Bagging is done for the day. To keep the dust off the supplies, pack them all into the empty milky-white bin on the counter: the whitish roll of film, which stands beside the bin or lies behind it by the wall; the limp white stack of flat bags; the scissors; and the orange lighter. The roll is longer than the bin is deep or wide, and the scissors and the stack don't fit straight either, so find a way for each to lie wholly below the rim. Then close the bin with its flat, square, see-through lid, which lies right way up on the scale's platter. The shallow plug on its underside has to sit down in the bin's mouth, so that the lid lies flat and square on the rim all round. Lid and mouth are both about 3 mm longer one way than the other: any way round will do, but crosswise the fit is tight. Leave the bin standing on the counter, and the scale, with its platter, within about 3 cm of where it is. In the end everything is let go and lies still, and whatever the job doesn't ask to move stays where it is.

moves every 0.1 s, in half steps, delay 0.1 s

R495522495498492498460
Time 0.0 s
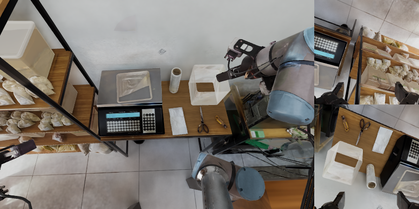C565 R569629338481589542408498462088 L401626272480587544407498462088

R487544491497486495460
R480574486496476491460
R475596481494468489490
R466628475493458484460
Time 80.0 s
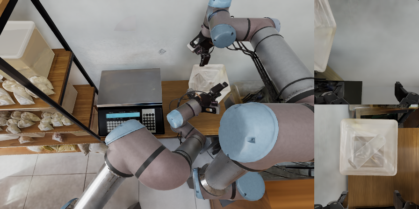C565 R561672391500600500502500400078 L590677353584501554501400501087

done
